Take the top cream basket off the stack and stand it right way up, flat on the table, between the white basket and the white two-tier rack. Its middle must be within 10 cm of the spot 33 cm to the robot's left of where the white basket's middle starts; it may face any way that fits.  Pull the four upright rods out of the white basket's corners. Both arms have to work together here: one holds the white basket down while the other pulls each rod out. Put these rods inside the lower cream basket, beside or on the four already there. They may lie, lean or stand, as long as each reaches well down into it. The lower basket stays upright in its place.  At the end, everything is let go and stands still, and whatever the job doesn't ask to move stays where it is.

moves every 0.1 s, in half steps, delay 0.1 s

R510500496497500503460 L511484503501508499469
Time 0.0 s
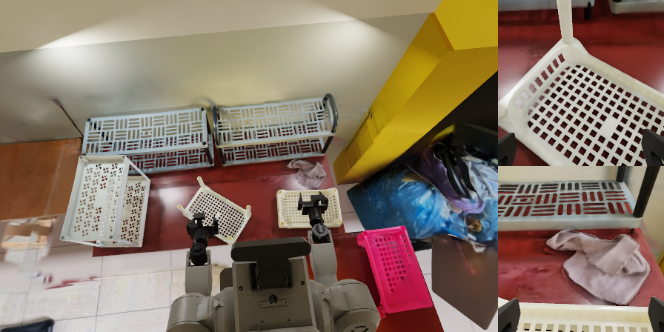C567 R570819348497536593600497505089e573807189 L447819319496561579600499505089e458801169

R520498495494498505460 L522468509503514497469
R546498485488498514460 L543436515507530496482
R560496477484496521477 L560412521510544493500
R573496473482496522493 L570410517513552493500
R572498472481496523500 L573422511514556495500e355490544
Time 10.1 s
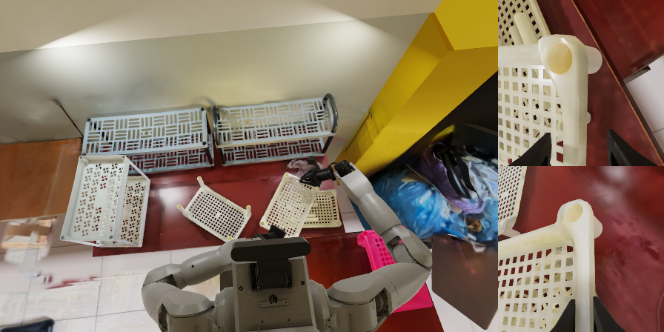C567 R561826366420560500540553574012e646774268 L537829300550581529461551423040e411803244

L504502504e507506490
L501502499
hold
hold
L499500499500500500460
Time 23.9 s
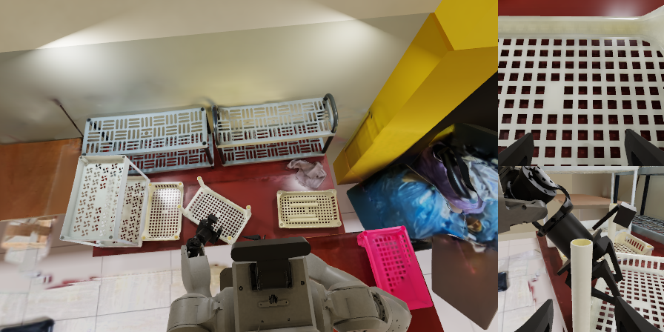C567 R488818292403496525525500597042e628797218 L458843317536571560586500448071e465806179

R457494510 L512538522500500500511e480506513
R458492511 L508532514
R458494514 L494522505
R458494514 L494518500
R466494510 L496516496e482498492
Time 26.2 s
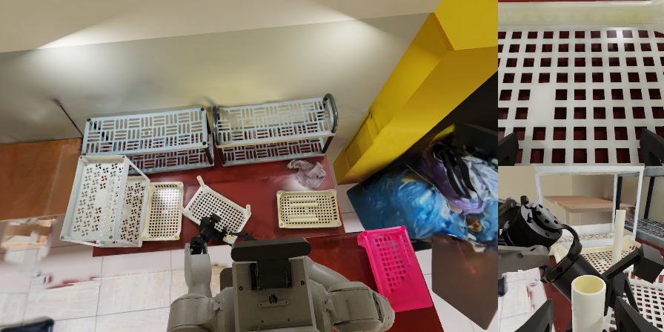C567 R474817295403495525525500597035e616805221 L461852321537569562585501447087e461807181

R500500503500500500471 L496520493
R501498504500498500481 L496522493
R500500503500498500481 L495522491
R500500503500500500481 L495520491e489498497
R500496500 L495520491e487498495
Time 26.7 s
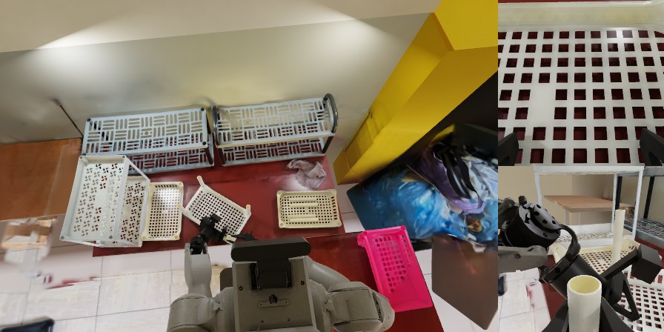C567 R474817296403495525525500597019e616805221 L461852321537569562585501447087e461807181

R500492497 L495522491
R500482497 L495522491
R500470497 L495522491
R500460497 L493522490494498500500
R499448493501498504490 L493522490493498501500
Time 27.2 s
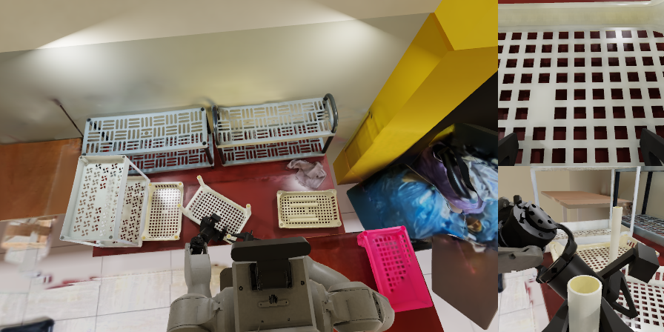C567 R474816297404499527527501596019e616805222 L461852321538568563585501447087e460807180

R498446491501496507490 L493524490494498503500
R498452491501496507490 L493522490494498503500
R503488500 L493522490494498503500e489498497
L493522490494498503500e489498497
R501496501 L491522490494498503500
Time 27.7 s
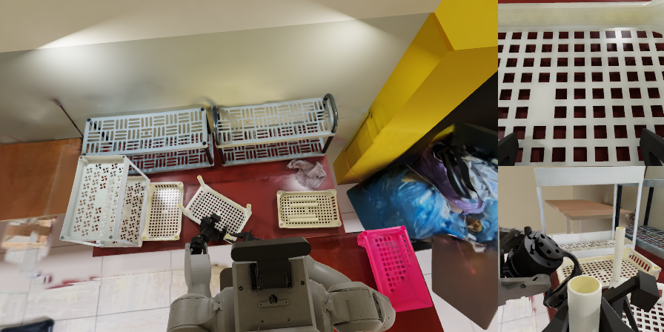C567 R473808296403495525525501597019e617804222 L461852321538568563585501447087e460807180

L493522490494498503500
L493522490494498503500
L493520490494498503500
L493520490494498503500
L493520490494498503500
L493520490494498503500
L493520490494498503500
L492520491494498503500
L491520490494498503500
L493520490494498503500
L493520490494498503500
L493520490494498503500
R511498506506504497490 L492516488494498503500
R521496511510506493490 L492514488494498503500
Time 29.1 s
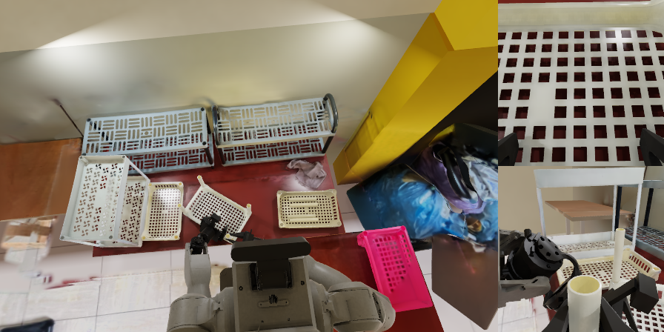C567 R473807296403495525525500597019e618804222 L461852321538568563585501447087e459807180

R558502528529516481490 L492508488494498503500
R589510540544524471490 L493502490494498503500
R617522547548524461490 L496498493
R626530545546522455490 L500492497
R624532546536516451490 L500482500
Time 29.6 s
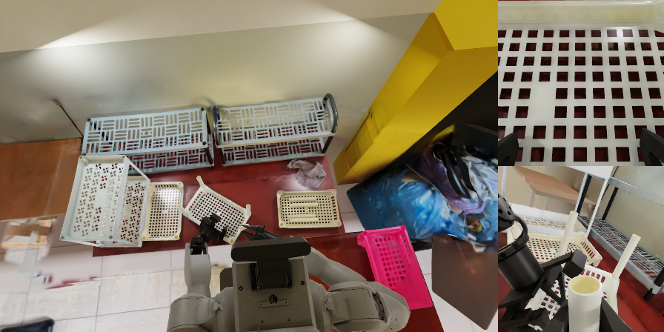C567 R492807307409505541536464586019e630796223 L460852320536570561586500449087e459807180

R580522525517506468490 L500482500
R580520527514504465490 L500474503
R597532541508508455490e558440512 L509466513
R618544549502510446490e563430518 L516458523
R628560553492512444490 L528468542
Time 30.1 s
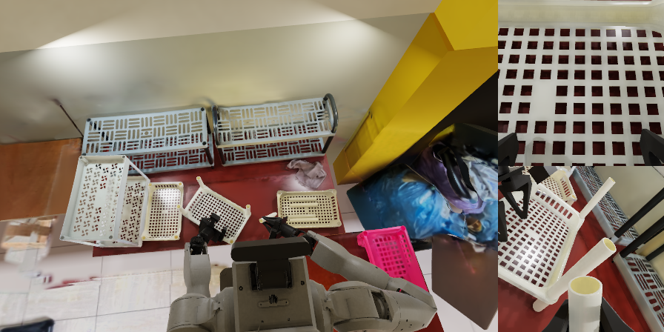C567 R516813318419530551525440576019e646782227 L460850319535572559586499449087e458807181

R619570543480512445490 L541474560
R614566544472518446490 L544480568
R615558557474524448490 L543484567
R608556558474526451490 L533486551
R597558552473526456490 L522486539
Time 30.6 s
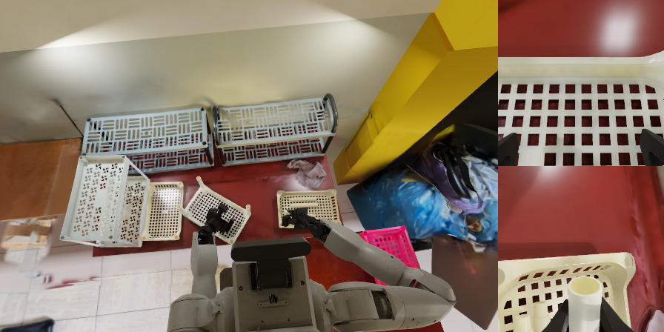C567 R546831329452573548510450586019e655771235 L470847331536572559586500448087e460811190

R562554538484518471490 L510488523
R534552525494510484490 L502490511
R508540509497502494490 L501490504
R499534496 L503490506
R497518497e489518488 L501492504
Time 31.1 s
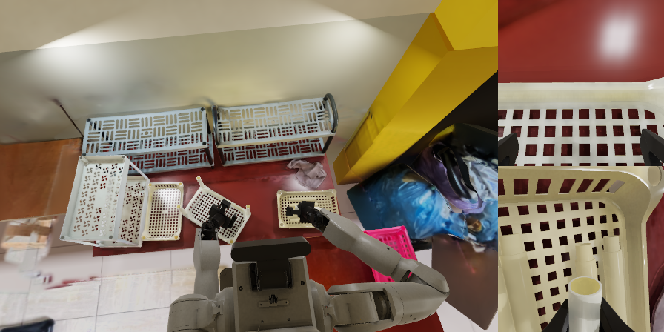C567 R559842335473586544510458590019e653773241 L472846334536571560586500448087e461812194

R500510497e491514487 L501490504e511500503
R497506497 L501492504e511500503
R498510491 L503496503
R499508493 L503496503
R499508493
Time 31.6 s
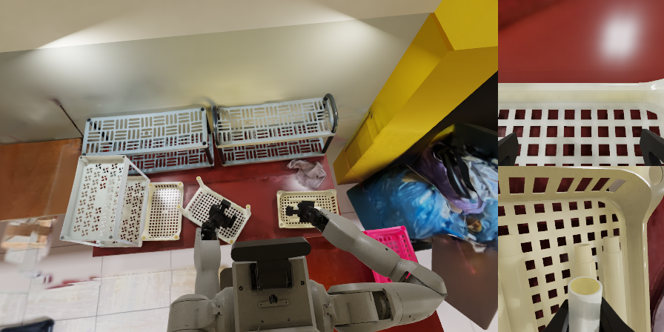C567 R559843336473586544510457590019e652775240 L472846335536571560586500449087e463812194

R499508496
R499504499
hold
hold
hold
R500500500500500500526
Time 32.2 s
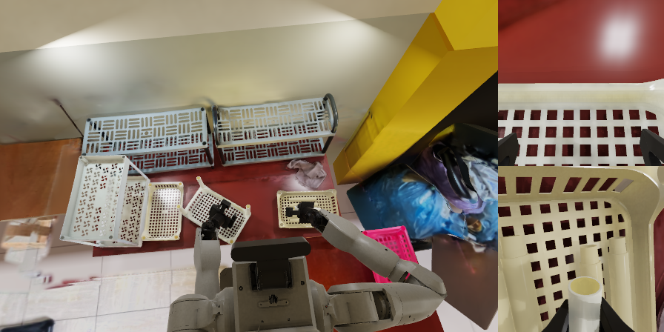C567 R559844336473586544510457590019e652775240 L472846335536571560586500448087e463812194

R500500500500500500526
R500500500500500500522
hold
hold
hold
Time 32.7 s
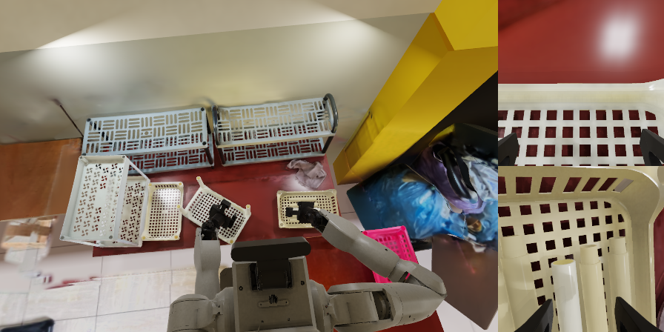C567 R559844336473586544510457590042e652775240 L472846335536571560586500448087e463812194

hold
L499506499
L497510497
R500486500 L496520496
R499472499 L495530494499498499500
R482452492502504517500 L495534491
R469436490504506531500 L498532491
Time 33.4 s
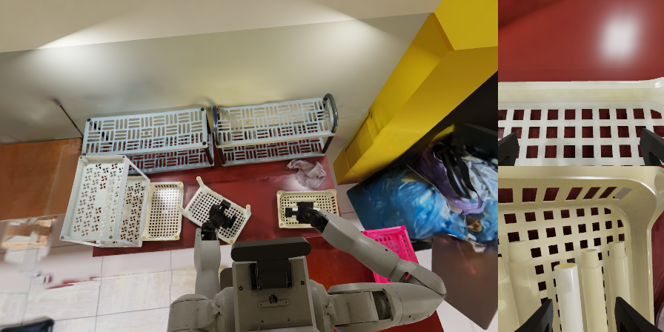C567 R557840335471585544512458590042e652775239 L472848335536571561586501448087e463812194

R449446471505510553500 L498524491
R437466455502508558500e478526409 L495522491
R448480458499508550500e474528415 L495514494
R432472456502512561500e461540405 L495516494e486498494
R447476470502510547500 L495514494e483498494
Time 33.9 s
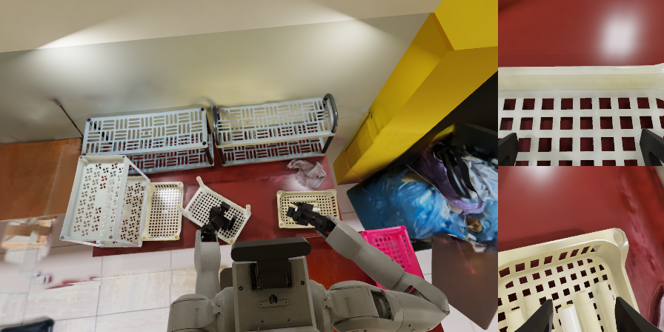C567 R547829332446568550532461586042e650777226 L471852334537570561586500448087e464812192

R441474465503510554500e456534423 L493520490
R425470471503512560500 L491524490
R441482481501510543500 L493522490
R436492478500508541500 L495524488
R452486490503506533500 L496522490
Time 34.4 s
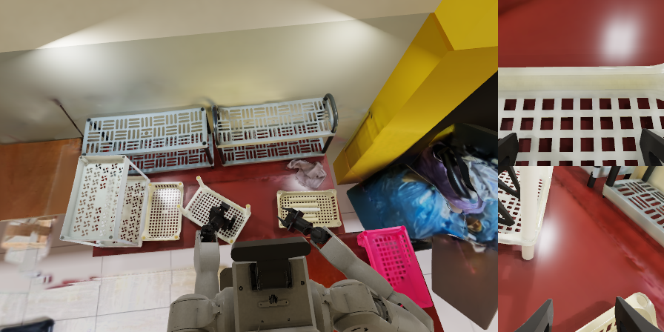C567 R531822325427537557552476582042e638787210 L471852334537569562585501448087e462812192

R441490492503510535500 L495522488496498501500
R444490492502508528500 L495522488494498503500
R427488489501506537500 L495522488493498501500e487498495
R441488495503506533500 L493520490493498501500e486498497
R435490506502508531500 L492520488493498501500
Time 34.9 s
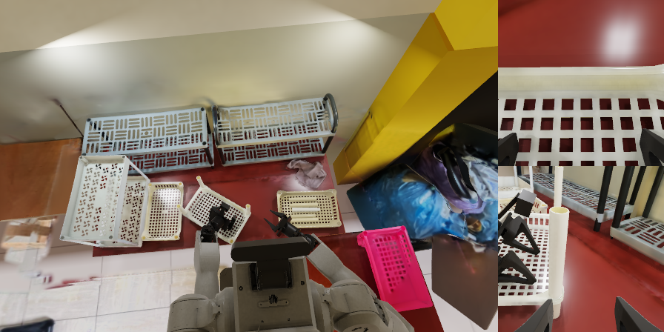C567 R517819322423514562561489579042e624795203 L471852334537568563586501448087e462812192

R420488511503508533500 L493522490494498503500
R422484528503506524500 L493520490494498503500
R437488541501504513500 L493520490494498503500
R454490550 L493520490493498501500
R464492552 L491520490493498501500
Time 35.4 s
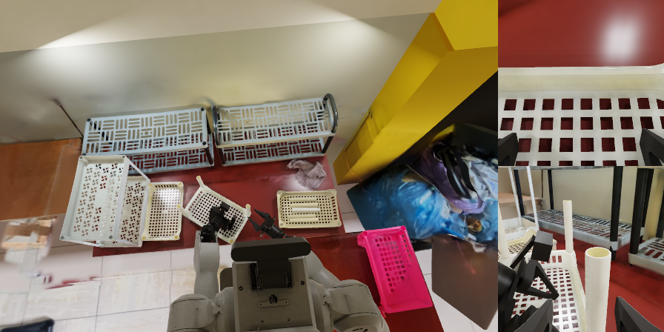C567 R499818325424499565565502576042e607805203 L471852334537568563586501448087e461812192

R471496540 L493520490494498503500
R476496525 L493520490494498503500
R487496512 L493520490493498501500
R497500506 L492520491494498503500
R500498503 L493520490494498503500
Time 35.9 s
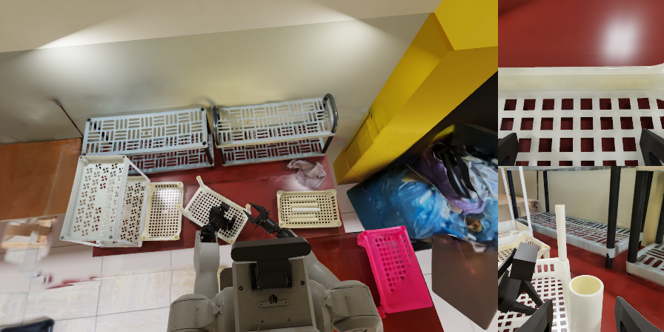C567 R495817331424498565565501576042e602809209 L471852334537568563586501448087e461812192

L493520490493498501500
L492520491494498503500
L493520490494498503500
L493520490493498501500
L492520491493498501500
L492520488494498503500
L493520490494498503500
L493520490494498503500
L493520490494498503500
L492522488494498503500
R500500500500500500460 L492520491494498503500
R500500500500500500460 L493520490494498503500
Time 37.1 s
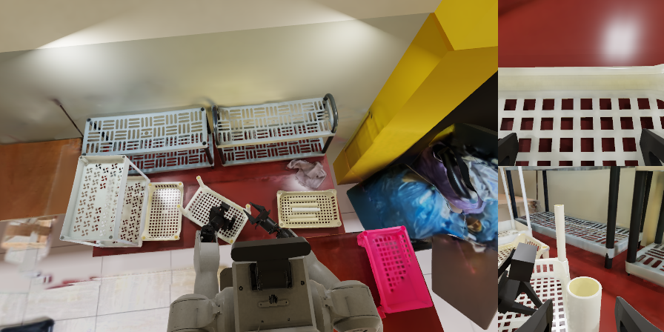C567 R495817332424499565565501576036e601809210 L471852334537568563586501448087e461812192

R500500500500500500471 L493520490494498503500
R500500500500500500482 L492520488494498503500
R500500500500500500482 L491520490494498503500
R500500500500500500482 L493520490494498503500
R500496500 L493520490494498503500
R500492500 L492520488494498503500
R500482500 L492520488493498501500
R500470500 L493520490494498503500
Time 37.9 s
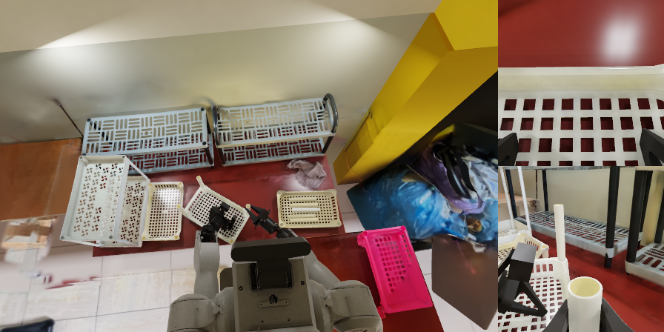C567 R495817332424500566565501576019e601809210 L471852334537568563586501448087e461812192

R500460500 L493520490494498503500
R499450499 L493520490494498503500
R497446497505498506490 L492522488493498501500
R499446499505498506490 L491522490494498503500
R503480500 L493520490
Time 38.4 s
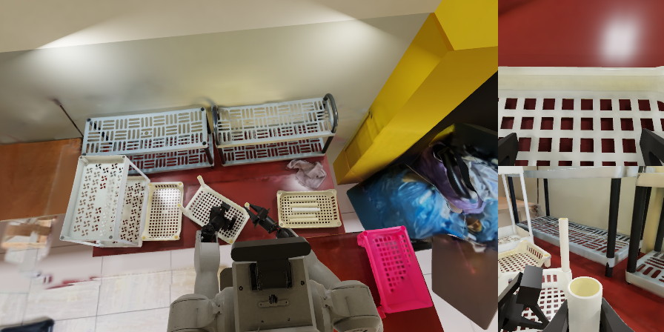C567 R494809331424499565565501576019e602809210 L472852334537568563585501448087e461812192

R506498503 L493520490494498503500
R504500502 L493520490496498501500
R504498502 L493520490
L493520490494498503500
R504500502 L493520490493498501500
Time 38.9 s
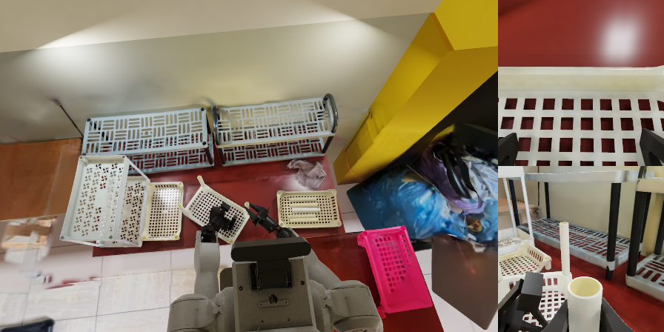C567 R494808332424499565565501576019e602809210 L472852334537568563585501448087e461812192

L493520490493498501500
L493520490493498501500
L493520490493498501500
L493520490493498501500
L492520491493498501500
L492520491493498501500
L493520490494498503500
R508496500506502495490 L492516491494498503500
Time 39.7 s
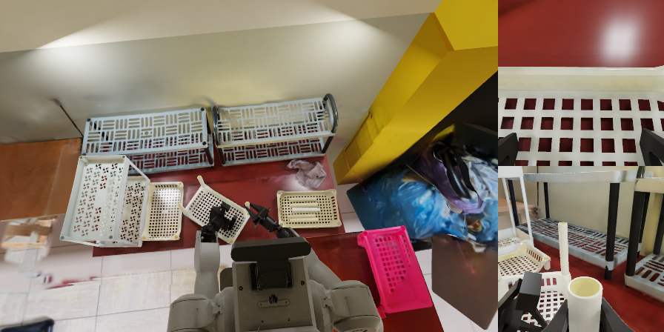C567 R494808332424499565565501576019e603808210 L472852334537568563585501448087e461812192

R514494501509502489490 L495514491493498501500
R542500502524506470490 L496508493493498501500
R568508503536510456490 L496502496
R586518499538506446490 L496496498
R561520495523502463490 L496498498
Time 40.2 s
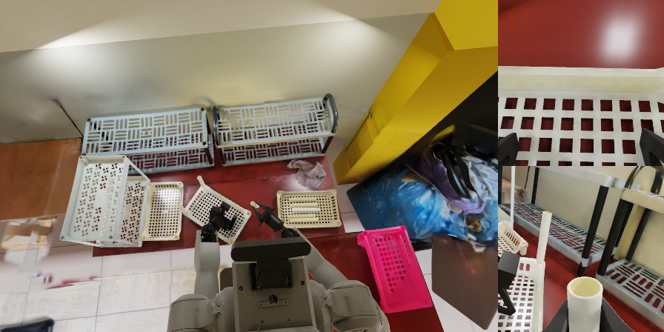C567 R503807333427502569565472570019e611805211 L472852334537570562586500449087e461812192

R564520496522500458490 L497492503
R544514498515500469490 L497492503
R555516495509496465490 L496480504
R555520498504496466490 L497482503
R569526499505494458490 L496474504
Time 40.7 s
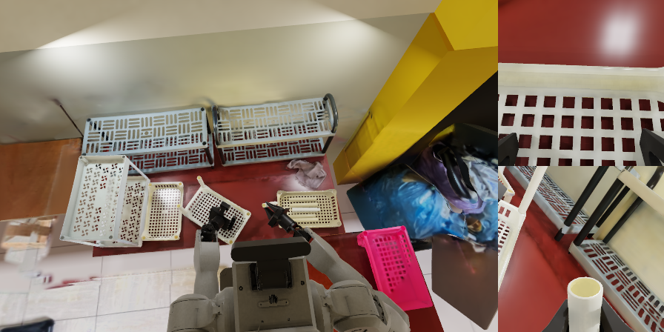C567 R517811333430515569552444565019e627797213 L471851333536572560586499450087e460812192

R557524497503494465490 L496478504
R572542496489496456490 L480474508504508502500
R554536497487498468490e539466510 L483482508503508500500
R572542499483498461490e547458522 L468478513503510503500
R592564497468504448490 L451480518503518500500
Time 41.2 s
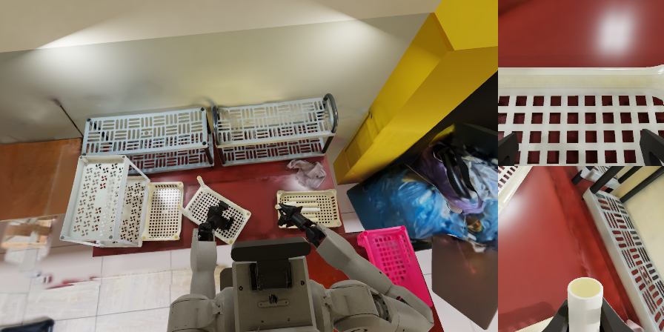C567 R534819333436542565529434570019e642785219 L469848333538572558584499446087e455812193

R606578494456510437490 L438484522503526500500e418504540
R599566507460514445490 L432492524504518504500e433502537
R583552516465516453490 L452494519504512504500
R553552514477512469490 L490494509503508500500
R531552513488508481490 L503494503
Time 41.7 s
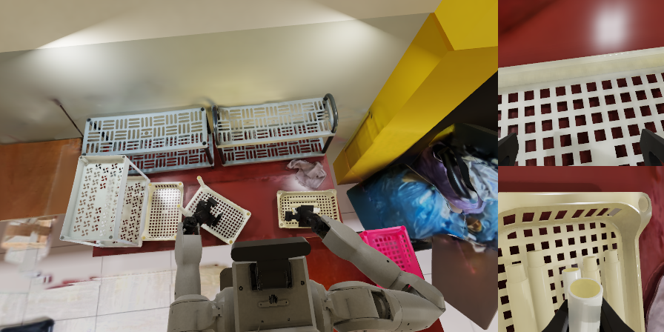C567 R556836331470584546511455589019e649779230 L457846337545571553576500435087e442812200

R515538511498504491490 L503494503
R501532501e481522488 L503494503
R496514501e484520485 L503494503
R495510494 L503494503
R497508494 L503496503
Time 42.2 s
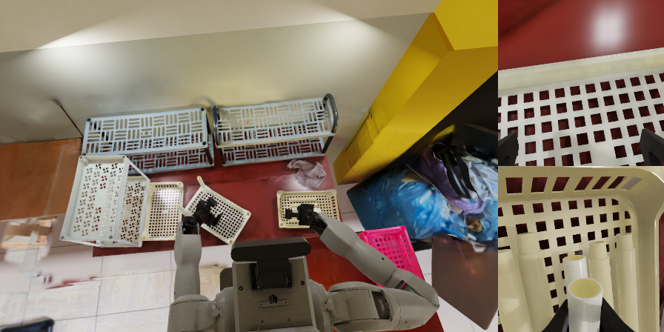C567 R558843332476587544511457590019e647782232 L457846337546571553575500434087e442812200

R501506499 L501496501
R500504500 L501498501
R501504499
hold
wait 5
R500500500500500500526
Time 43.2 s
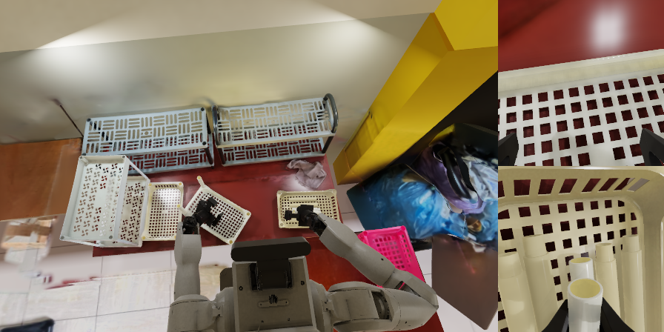C567 R558844332476587544511458590019e647782231 L457846337546571553575500434087e442812200

R500500500500500500526
R500500500500500500522
hold
hold
hold
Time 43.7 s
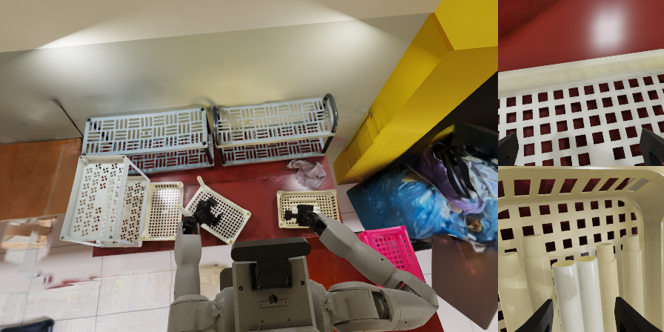C567 R558844332476587544511458590042e647782231 L457846337546571553575500434087e442812200

hold
L499504499
R500498500 L499508499
R497482500 L499520499
R492466500499500501500 L497530497
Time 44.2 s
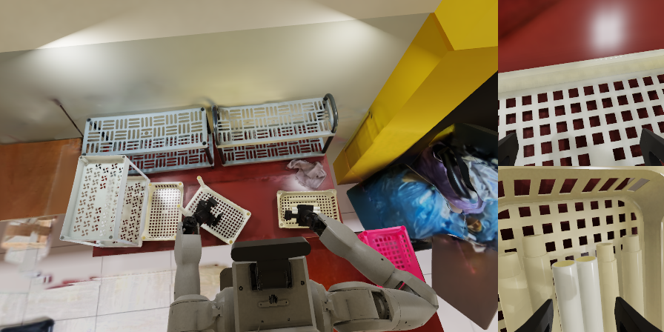C567 R558844332476587543511458590042e646782231 L457846337547570553575501434087e442812200

R462444500498498513500e486516497 L496532496
R435434500496498522500e471530495 L499528493
R397434500496498537500 L499524493
R362446483491496546500 L496520493
R356446488492496548500 L495518494
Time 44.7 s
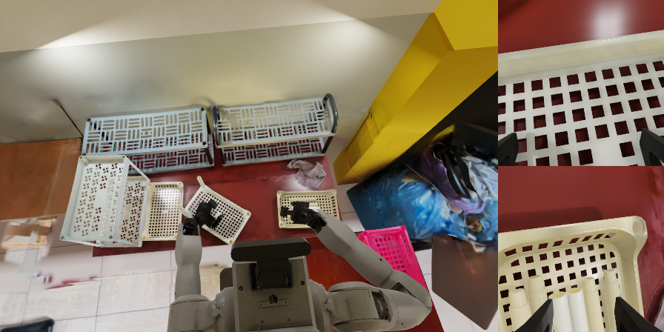C567 R545832331462583540516463592042e641788231 L456852336547570553575501433087e442812199

R357442493491496546500 L493522493
R361440503494496546500 L495522491
R361440508494498546500e385572502 L493524490
R370450533492498545500e376568516 L493522490494498503500
R369452553490496548500e368562537 L493522490494498503500
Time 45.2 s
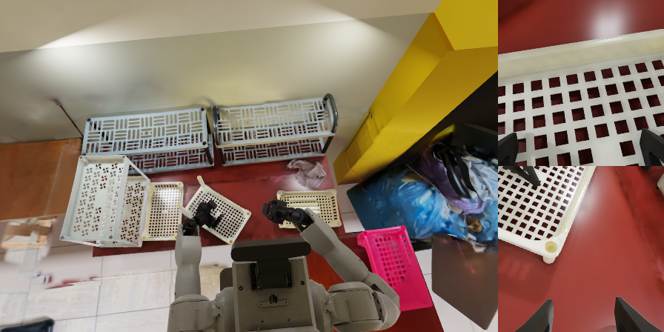C567 R514820330432566533524477594042e619803231 L457852337548569555574502433087e443812199

R367450577491496549500e363556558 L493522490493498501500
R407460564496498534500e402536547 L493522490493498501500
R405460568496498534500e399530552 L493522490494498503500
R436472543496498522500 L492522491494498503500
R426474555495498527500 L493522490494498503500
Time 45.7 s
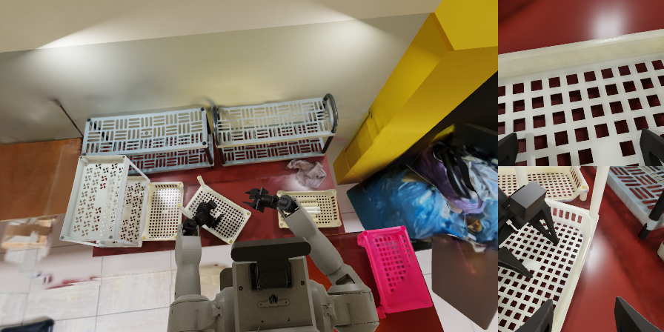C567 R491813343415545528527491596042e595813239 L457852337548568555574502433087e443812199

R407466564494496532500 L493522490494498503500
R430482554495498524500 L495522488493498501500
R412476549499500520500 L493522490494498503500
R389484548499498517500 L493522490494498503500
R373512554497500508500 L493522490493498501500
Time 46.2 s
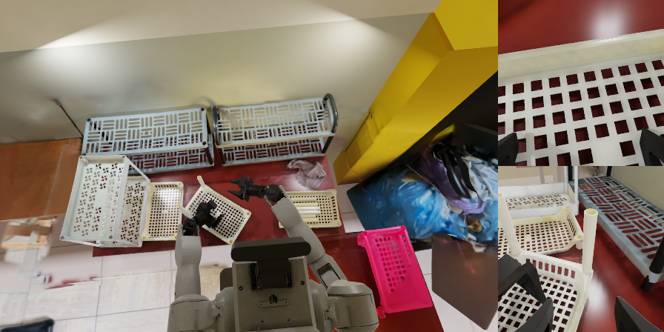C567 R473810354407529525526499597042e577815249 L457852337548568555574502433087e443812199

R362504548 L493522490494498503500
R378498539 L493522490494498503500
R399506538 L493522490493498501500
R422512528 L493522490493498501500
R438514522e471484540 L493522490494498503500
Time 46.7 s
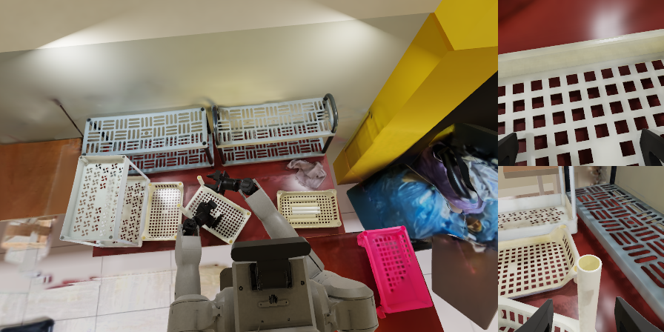C567 R444814363406526524525501597042e556813260 L457852337548568555574502433087e443812199

R457506515e491488535 L493522490494498503500
R474502513 L493522490494498503500
R492496515 L493522490494498503500
R500496511 L493522490493498501500
R500494506 L493522490493498501500
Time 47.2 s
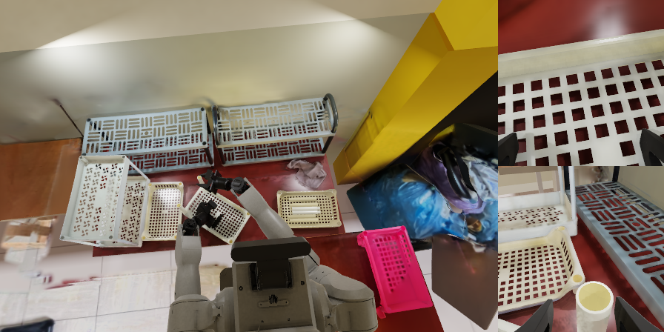C567 R436817365407527524525501597042e552811265 L457852337548568555574502433087e443812199

R500494506 L493522490494498503500
R500494506 L493522490494498503500
R500494506 L493522490494498503500
R501494504 L493522490494498503500
R500496503 L493522490494498503500
L493522490493498501500
L493522490493498501500
L493522490494498503500
L495522491494498503500
L493522490494498503500
R501500501500500500460 L493522490494498503500
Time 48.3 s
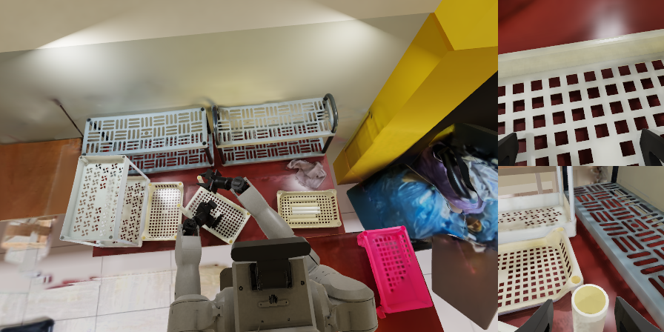C567 R436817365407526524525501597042e552810266 L457852337548568555574502433087e443812199

R503500503500500500460 L493522490494498503500
R501500504500500500471 L493522490493498501500
R501500504500500500481e515496516 L493522490493498501500
R500500503500500500481e516498515 L493522490494498503500
R500498500500498500481 L493522490494498503500
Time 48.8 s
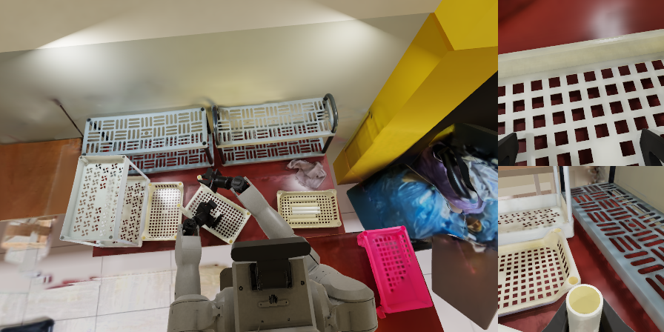C567 R436817366407526525526502597019e552810266 L456852337548568555574502433087e443812199

R500496500 L493522490494498503500
R500492500 L495522488494498503500
R499480499 L495520491494498503500
R499468499 L495520488494498503500
R497456497e515496516 L493520490494498503500
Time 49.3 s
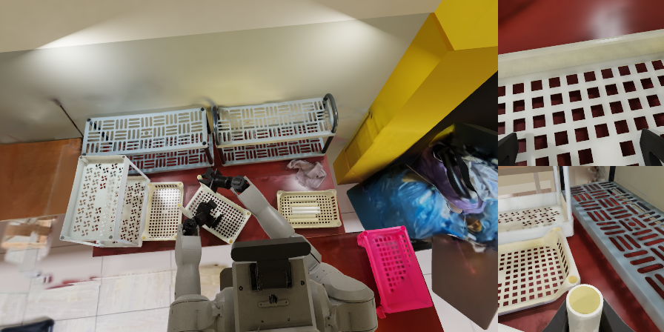C567 R436817367407528525527502596019e554810268 L457852337548568555574502433087e443812199

R497446497e518494519 L492522491494498503500
R494442497505496506490 L489522491494496503500
R496446498504496504490 L488522490493496504500
R494476497 L489520491494496503500
R496496496 L489522491494496503500
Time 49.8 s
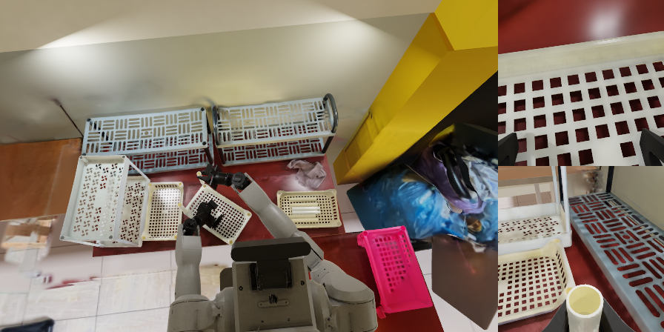C567 R437807368407526525526500597019e557809271 L457852337549568554573501432087e443812199

R496502493 L489522491494496503500
R496504493 L491522490494498503500
R497504494 L491522490494498503500
R497502494 L489520491494496503500
R497502494 L491520490494496503500
L491522490494498503500
L492522491494498503500
L491522490494496503500
L489520491494496503500
L489520491494498503500
L491522490494498503500
R514498498508502500490 L492518491494496503500
R530494494514504501490 L492516491494496503500
R571494486533510497490 L492510494493498504500
R612508483546516493490 L494502497493498504500
